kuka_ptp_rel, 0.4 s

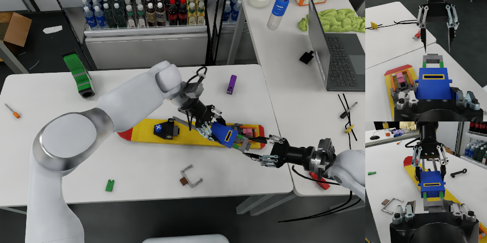R joints -8 7 -48 107 62 -7 -32, 462 -186 153, 42 76 -50, 87 -50 -3, 56. L joints 149 82 -85 -50 -70 -10 69, 517 -110 129, -34 -63 -70, -88 48 0, 60. Camera 168 37 896, 47 -1 -88, -3 -100 0

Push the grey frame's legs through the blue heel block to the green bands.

R: PTP_REL {A1 -1.57, A2 -5.77, A3 -1.18, A4 2.81, A5 4.08, A6 1.86, A7 7.11}
R: GRIP(54.7)
L: PTP_REL {A1 2.41, A2 -4.25, A3 -3.24, A4 -3.27, A5 1.07, A6 5.90, A7 -8.68}
L: GRIP(45.6)
